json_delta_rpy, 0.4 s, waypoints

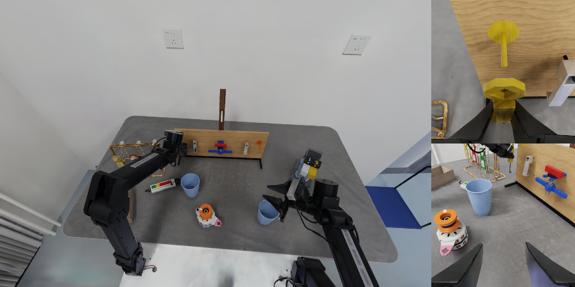R 232 -171 223, 45 80 -38, 87 -49 -1, 39. L 481 209 150, 75 2 -66, 3 -100 0, 14. Camera -101 2 845, 67 4 -75, 7 -100 1

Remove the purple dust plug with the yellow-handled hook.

{"right": {"position": {"x": 0.4, "y": -0.3, "z": 0.2}, "rotation": {"roll": 0.0, "pitch": -0.1, "yaw": 0.0}, "grip": 0.42}, "left": {"position": {"x": 27.2, "y": 0.5, "z": -6.3}, "rotation": {"roll": -0.1, "pitch": 0.0, "yaw": -0.3}, "grip": 0.00}}
